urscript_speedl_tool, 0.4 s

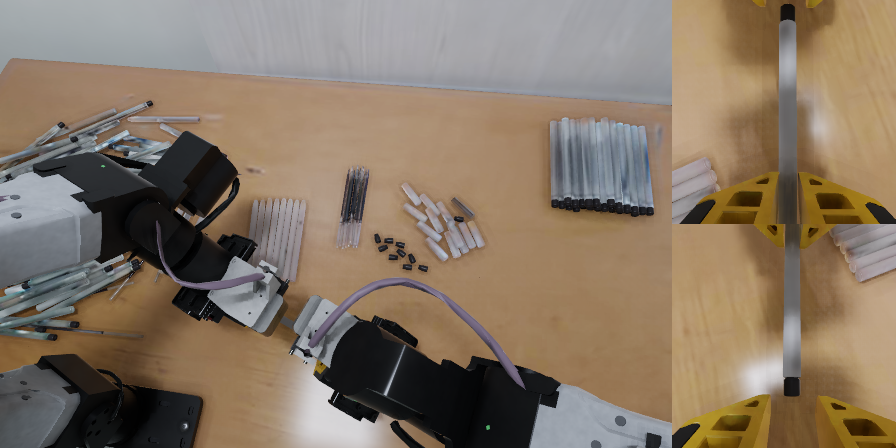R -42 514 61, -59 73 34, 50 -1 87, 21. L -135 511 114, 43 87 -25, -50 -1 -87, 8. Camera 554, -7 91 40, 100 8 0

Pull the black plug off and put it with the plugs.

speedl(in_tool([0.001, 0.000, 0.005, 0.00, 0.00, 0.00]), a=5) # right
rq_move(201) # right
speedl(in_tool([0.000, 0.000, 0.000, 0.00, 0.00, 0.00]), a=5) # left
rq_move(255) # left
